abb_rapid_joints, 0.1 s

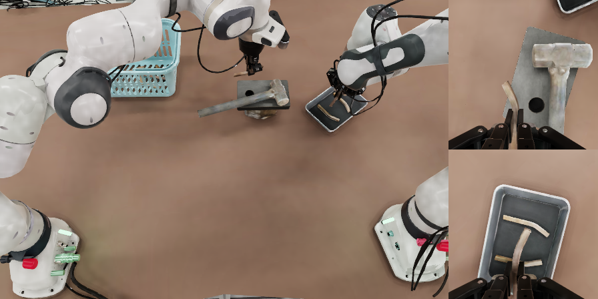R joints 18 1 0 -148 0 151 59, 428 -391 99, 2 0 -100, -65 -76 -2, 9. L joints -42 55 -22 -54 18 109 17, 483 -97 170, 2 -5 -100, -97 -24 -1, 9. Camera -245 9 1071, 45 -1 -89, -4 -100 -1
T_ROB_R: MoveAbsJ [18.1,1.2,-0.3,-148.0,0.5,151.5,58.6], vmax, fine, tool0;
T_ROB_R: g_MoveTo 9.1;
T_ROB_L: MoveAbsJ [-41.7,54.7,-21.9,-54.5,18.1,108.7,16.8], vmax, fine, tool0;
T_ROB_L: g_MoveTo 9.3;

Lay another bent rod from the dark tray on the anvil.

T_ROB_R: MoveAbsJ [19.7,-0.1,1.1,-144.0,0.0,145.0,63.9], vmax, fine, tool0;
T_ROB_R: g_MoveTo 0.0;
T_ROB_L: MoveAbsJ [-34.5,43.3,-23.3,-72.0,16.3,114.2,20.0], vmax, fine, tool0;
T_ROB_L: g_MoveTo 0.0;
